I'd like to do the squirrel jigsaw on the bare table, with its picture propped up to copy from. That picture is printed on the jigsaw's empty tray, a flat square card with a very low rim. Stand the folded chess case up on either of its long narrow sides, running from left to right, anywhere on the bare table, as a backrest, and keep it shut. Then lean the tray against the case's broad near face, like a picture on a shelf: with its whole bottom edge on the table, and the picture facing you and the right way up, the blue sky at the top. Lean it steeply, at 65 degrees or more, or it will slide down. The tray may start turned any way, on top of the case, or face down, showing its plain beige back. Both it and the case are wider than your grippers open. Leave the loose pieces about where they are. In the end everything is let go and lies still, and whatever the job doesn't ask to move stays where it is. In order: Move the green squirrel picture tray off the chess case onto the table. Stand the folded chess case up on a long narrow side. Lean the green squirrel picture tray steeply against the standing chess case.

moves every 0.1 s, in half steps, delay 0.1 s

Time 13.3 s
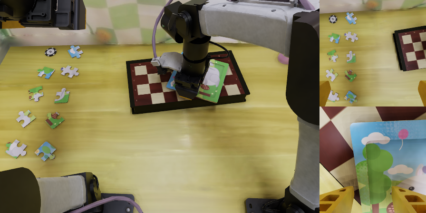C559 R520631338501600501538499592040 L449567332500587550600502497094

R491512492
R492510494
R495508493
R497506495
R497506495
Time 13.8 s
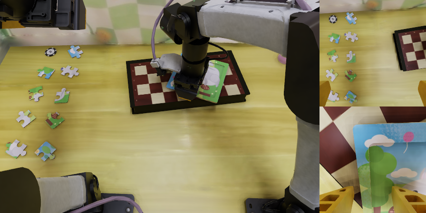C559 R519632338501600500537500593040 L449567332500587550600502497094

R497504495
R497504495
R498504496
R498504496
R498504496
R498504496
R498504496
R498504496
R498504496500500500460
R498504496500500500460
R502506494497500497483
R507504498497502497490
R507504498497502497490
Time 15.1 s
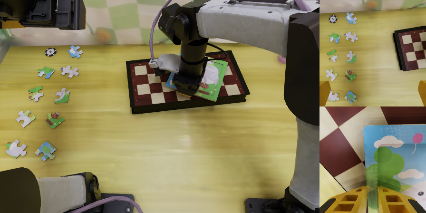C559 R518632337500600500536500593010 L449567332500587550600502497094

R507504498497502497490
R506490500
R504476501
R504452501
R501430508
R496436517507502504490
R488448529515502507490
R492458528516502506490
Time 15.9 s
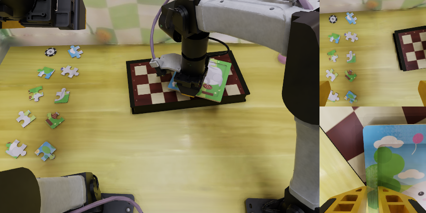C559 R519628334503600493536506593010 L449567332500587550600502497094

R494460526516502506490
R494460526515502504490
R494460526515502504490
R495462525515502504490
R500472516512502502490
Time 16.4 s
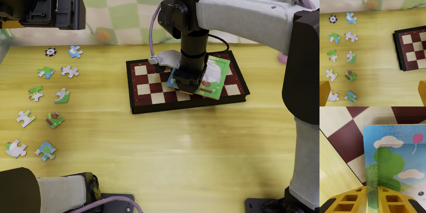C559 R518626336501600495536504593010 L449567332500587550600502497094

R502476510509500502490
R502478510507500501490
R501480508507500501490
R503490505
R506498500
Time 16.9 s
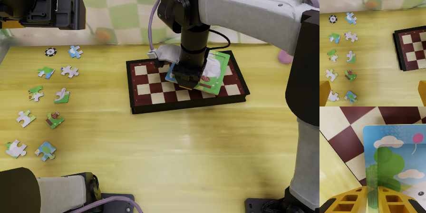C559 R518623337500600499536501593010 L449567332500587550600502497094

R504502498
R503504497
R503504497
R503504497
R503504497
R503504497
R501504498
R503504497
R503504497
R493504486497512500490
R482502475497522500490
R470502451499534502490
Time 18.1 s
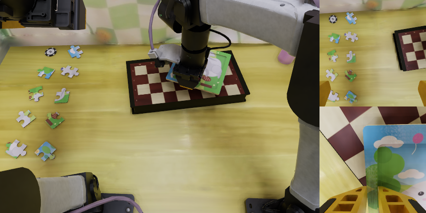C559 R518623337500600500538500593010 L449567332500587550600502497094

R458500428500540500490
R460500427500540500490
R457502430502544501490
R461506428502546501490
R462508424500546503490
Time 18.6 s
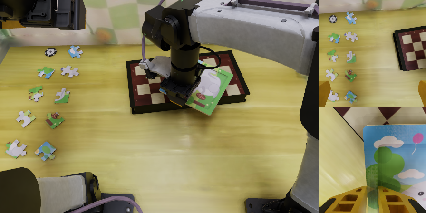C559 R512623323501600499555500583010 L449567332500587550600502497094

R461510423500546503490
R461512423499548502490
R462514424499548502490
R462528427499552502490
R463540429499554502490
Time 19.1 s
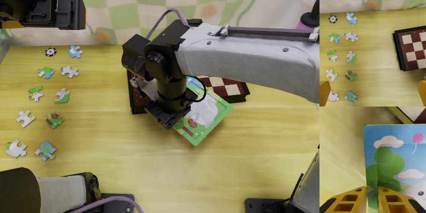C559 R504625307501600499573500568010 L449567332500587550600502497094

R472538443498548499490
R481546463498548499490
R486552486498546499490
R491556492497542497490
R495552493495532496490
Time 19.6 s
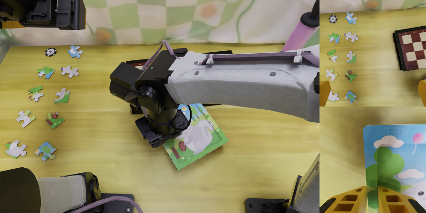C559 R499631300498600501589501546010 L449567332500587550600502497094

R498554493495526493490
R500552494494522492490
R500548497494520492490
R500546497494516492490
R501544498495516493490
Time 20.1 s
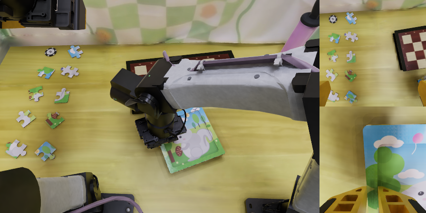C559 R498636301498600501594501533010 L449567332500587550600502497094

R503542497495514493490
R505542497495510493490
R505544497495506493490
R505540497495504493490
R507536495494504492490
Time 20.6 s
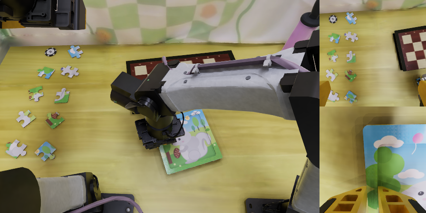C559 R498639301498600501596502528010 L449567332500587550600502497094

R507530495495504493520
R504528495495504493520
R505528494495504493515
R504528495495502493500
R505524497497502495500
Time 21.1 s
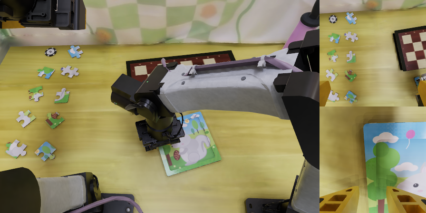C559 R498641301499600501596500528029 L449567332500587550600502497094

R503514497
R501506498
hold
hold
hold
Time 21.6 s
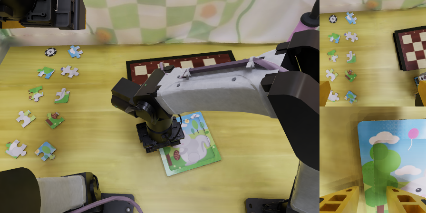C559 R499643300501600499596499527029 L449567332500587550600502497094

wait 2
R500488500 L505506504498502496500
R500474500 L509514508498502490500
R506446508 L521530515497504485500
R506418518 L532544524495506481500
R494410526505500509500 L532544521495504481500
R503406547512498520500 L535544524495502481500
R516410558515496523500 L540546523495504481500
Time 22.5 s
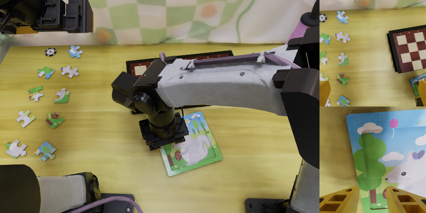C559 R502637300506600497597495526029 L452573335507587548600495495094

R534412562515494523500 L543552526495504481500
R528430544510492516500 L534542518496502483500
R535442542511490517513 L534542518494502482500
R542450546515488520513 L536542520497502482500
R555448556518490525506 L542552525495504481500
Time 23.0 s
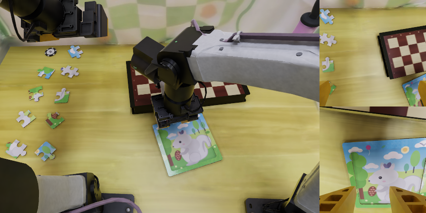C559 R508626311496600503597503524038 L457581340516587547599486493094

R538454542516488521500 L534542515493502484500
R539460541515486520511 L534542515493502484500
R542464543515486523511 L536544520496502483500
R556462555518488525505 L540554521495504481500
R539464538516488521500 L534546513493504484500
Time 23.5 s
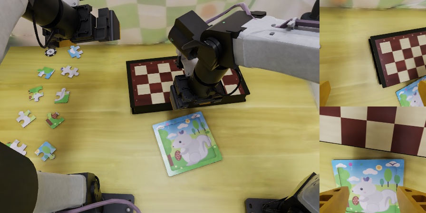C559 R518622322483598513596514525052 L462589345524585546597478491094

R537466537516484521510 L535546511491504482500
R539470541518484523510 L537546515494504482500
R552468554518486525506 L540556518494504479500
R534470537516486521500 L532546509493502484500
R533472535518484523511 L532546509493504484500
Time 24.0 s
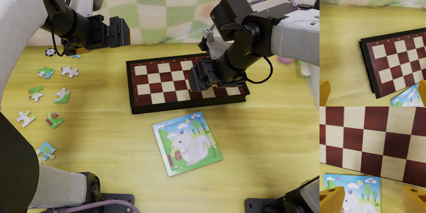C559 R529619334471593521594523527062 L467598349532584544595469490094

R536472541519484524510 L532548511494504482500
R550472552522486526505 L537558512494504479500
R532474537519484521500 L530550504491504482500
R529486534516482521511 L530548502491504482500
R532494540518482523511 L529550506494504482500
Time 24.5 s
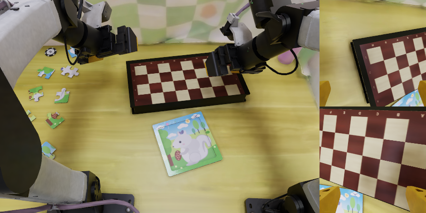C559 R539617344459586531590531531074 L471607352539582542592461489094

R547500553518486525505 L532562506493506481500
R530498533515486520500 L525552498490504484500
R524504533516484524511 L524550497491506482500
R525508542522484526511 L521550500495506481500
R530516539519486527505 L520554498494506479500
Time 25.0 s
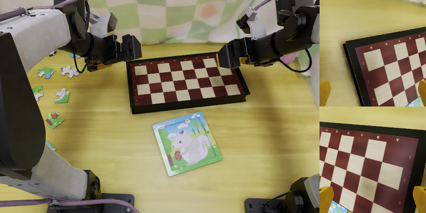C559 R548619354448577538584539537090 L474617354547579540588454488094

R523536525518486528500 L518562491491506479500
R515544520520484530500 L514558493492504478500
R503532505513486524500 L508542494494502482500
R497532495507488516500 L505538491495502488500
R493524496507490511500 L505534494498502490500
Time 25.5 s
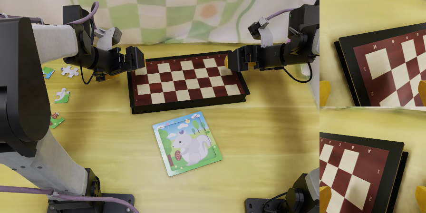C559 R554629361437565543577546543092 L477627354555575536583446487094

R494518498506492508500 L504528493498502493500
R492520494503494505500 L508528491497500495500
R488516495503494505500 L512524495
R488508495503494505500 L511520496
R480504493502494504500 L516520493494500495500
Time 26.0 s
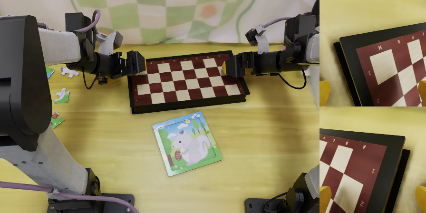C559 R554634361435563543576547546092 L477631355556574537582445486094

R477498494502496504500 L524516494494500495500
R474496494502496504500 L528512495495500496500
R474496494 L522512492494500498500
R475494495 L519512493494500498500
R475492495 L518512494
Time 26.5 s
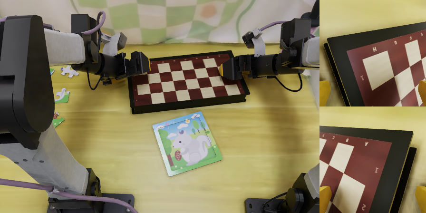C559 R552636360434562543575547546092 L480632355557573537581443486094

R473492495 L522512495
R475492495 L519512495
R481490497 L514514493
R488490498 L508514494
R488490498 L505514494
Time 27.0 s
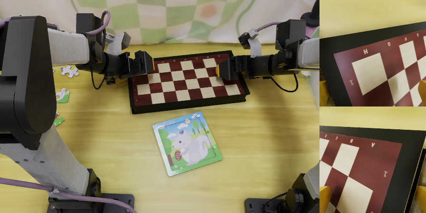C559 R549636360434562543575548546092 L483632355558573536581443486094

R487490497 L505514494
R488490495 L505514494
R490490497 L504512493
R490490497 L501506496
R490490497
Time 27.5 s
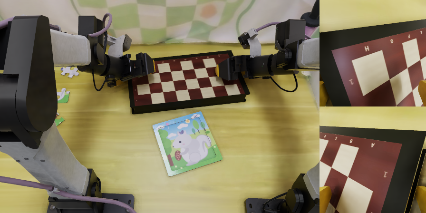C559 R549636360434562543575548546092 L483633354558574535581443488094

R490490497
R491490498
R494490498
R500494500
R506498502
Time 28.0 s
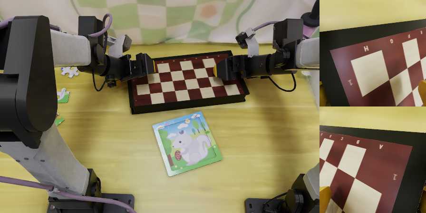C559 R547635360433561542574548548092 L483633354558574535581443488094

R506498502
R506498502
R506498502
R506498502
R506498502
R504498501
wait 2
R485496496 L516498500
R471494491500498503500 L528496500501502498500
R468492489499496504500 L534492497500504494500
R462490486499490507500 L534486494501508490500
